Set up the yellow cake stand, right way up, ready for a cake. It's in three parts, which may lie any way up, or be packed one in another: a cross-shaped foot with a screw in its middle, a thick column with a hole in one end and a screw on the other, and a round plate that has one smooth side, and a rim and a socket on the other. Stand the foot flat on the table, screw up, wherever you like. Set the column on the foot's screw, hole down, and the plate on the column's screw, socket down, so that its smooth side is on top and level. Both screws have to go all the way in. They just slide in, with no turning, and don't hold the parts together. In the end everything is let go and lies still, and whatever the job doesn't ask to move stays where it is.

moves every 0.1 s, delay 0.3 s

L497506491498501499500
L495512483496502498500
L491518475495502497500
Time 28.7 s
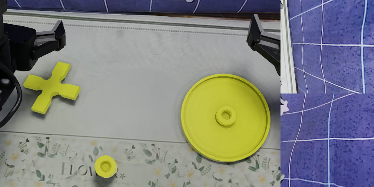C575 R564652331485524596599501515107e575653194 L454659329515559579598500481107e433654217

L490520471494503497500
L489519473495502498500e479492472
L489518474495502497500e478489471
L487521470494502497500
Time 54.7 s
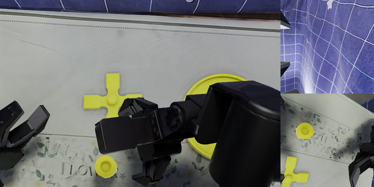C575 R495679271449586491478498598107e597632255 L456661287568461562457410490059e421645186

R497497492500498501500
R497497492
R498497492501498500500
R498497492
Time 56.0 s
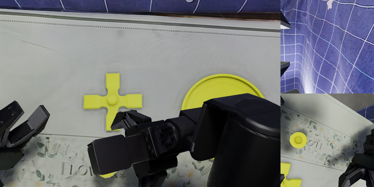C575 R492677265449586489474497596104e596633255 L456661287568461562457410490059e421645186

R493522498
R494517498
R494515498499500500500
R495514497
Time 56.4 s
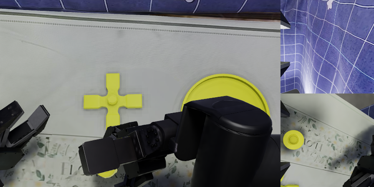C575 R489686265451586488473499596078e592635255 L456661287568461562457410490059e421645186

R496511498
R497507498499500499500
R497505499
R497506499
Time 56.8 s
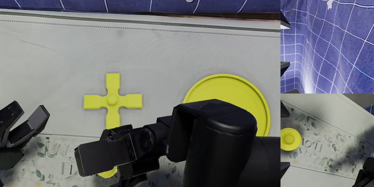C575 R486691265451586487473499596078e590637254 L456661287568461562457410490059e421645186

R497507499
R497507498
R497506498
R498504499500500500460
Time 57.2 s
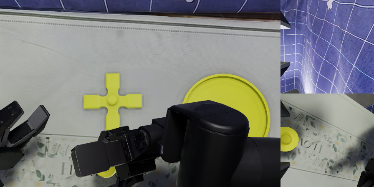C575 R485694264452587486473500596078e589638254 L456661287568461562457410490059e421645186

R499502499500500500460
R500501500500500500460
R500501500500500500460
R500501500500500500461
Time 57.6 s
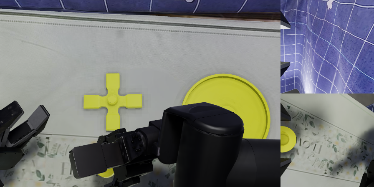C575 R484695264452587487473500596058e588638253 L456661287568461562457410490059e421645186

R500500500500500500461
R500500500500500500461
hold
hold
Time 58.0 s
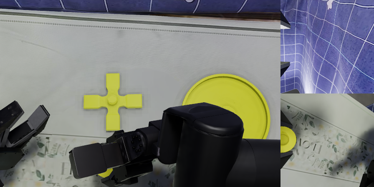C575 R484695264452587487473500596041e588638253 L456661287568461562457410490059e421645186

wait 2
R500489500
R500477500
R499466505499500504490
R499463511498501507490
R502475511499501505490
R502481518497501509490
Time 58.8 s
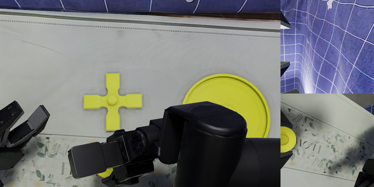C575 R484690264451586486473501596041e588638254 L456661287568461562457410490059e421645186

R503481525494501515490
R506490524496503509490
R507491522496503509490
R504484524494501515490
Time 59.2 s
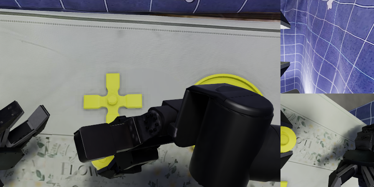C575 R484679269440578483473501596041e593636253 L456661287568461562457410490059e421645186

R509485535494503516490
R507484535493504516490
R507484534493503517490
R507484534493503517490
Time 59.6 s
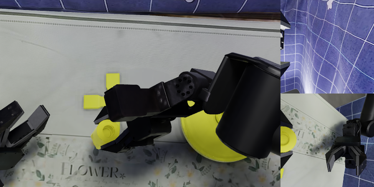C575 R486673279426564479475502597041e599636249 L456661287568461562457410490059e421645186

R507484533493503517490 L508497508495499500513
R505482533493503517490 L516494516491497501513
R505484532494503516490 L522489520489496501509
R504484530494503515490 L525488521488496501500
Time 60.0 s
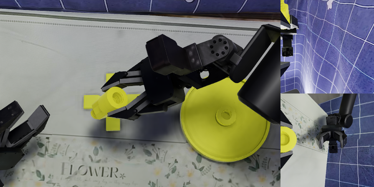C575 R488666292412542477477505597041e600637246 L457661288568462563457410492061e421645186

R503489521496502511490 L520490514492497500500
R503488521496502511490 L521490515491497500500e504497492
R504485524495501514490 L524490521487496501500e504497492
R503488522496501511490 L523489514491498501500
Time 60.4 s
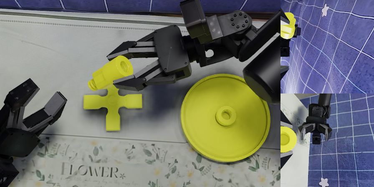C575 R491660303404519478479508597041e594640247 L465658296565475572460408504071e427646182

R502489520497502509490 L519489512493498500500
R503487518497502509490 L517492513492497500500
R503489517497501508490 L517489512494498499500e497500502
R502491514498501507490 L513490511495498500500e489498504
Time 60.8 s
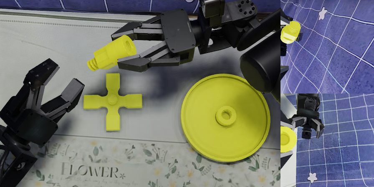C575 R492656311402502478479510597041e588641249 L473656303561488578462409516071e429646180

R501492511499501505490 L511493506497500501500
R501493509499500505490 L509494505498500500500
R501493509499500505490 L506496506498499500500
R501494508498501504490 L507494505498499500500e491499505
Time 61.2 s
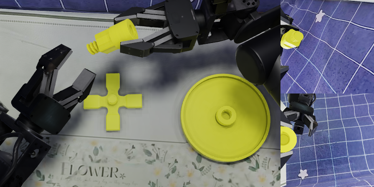C575 R493653317402491480479511597041e583641252 L478654307558497581462411524071e430646180

R502493507499501504490 L507494505e487498505
R502493507499500504490 L508494504498501500500
R501493508499500504490 L506495504
R501494506499501503490 L504495503499500500500
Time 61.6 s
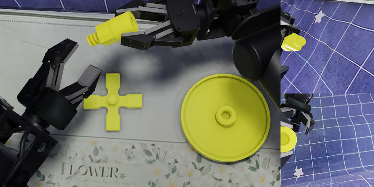C575 R494651319403485481479512597041e580641253 L480653309557501582462411527071e430647181

R501496503 L503497502
R500497502e503496504 L502496501e495499502
R500498501e503496504 L501497501e494499502
L501497501
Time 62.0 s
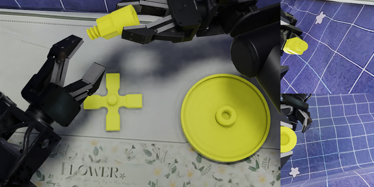C575 R494650322403481482479512597041e578641254 L482652310557503582463412529071e428647182

R502499501 L501497501
hold
hold
hold
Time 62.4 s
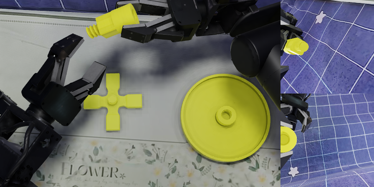C575 R494649322404481482479512597041e579640255 L482652310557503582463412529071e427647183

hold
hold
L503501508500499499500
L506502516
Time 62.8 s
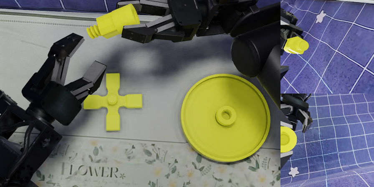C575 R494649322404481482479513597041e579640255 L482651310557503582462412529071e428647183

L505502512
L505502511
L506503512e495503514
L506502512e493503514
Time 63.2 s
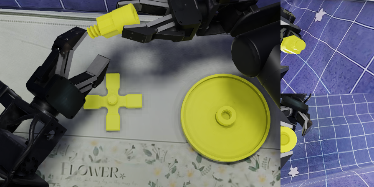C575 R494649322404481482479512597041e579640255 L484651314556502583461412529071e429648186

L505502509
L503502506
L502501505
L503502505
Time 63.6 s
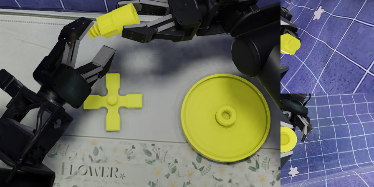C575 R494649322404481482479512597041e579640255 L486652318556502583461412529071e428650191

L504502506
L504502507e495501508
L503502506e493500508
L502501502500500500460
